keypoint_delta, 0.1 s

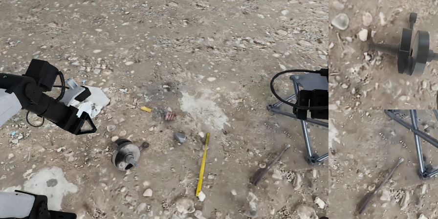R 385 475 365, 8 86 50, 99 -1 -14, 98. L -250 604 415, 47 87 17, 77 -31 -56, 94. Camera 787, 0 79 62, 100 0 0

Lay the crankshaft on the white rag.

L523524496509482479538495492
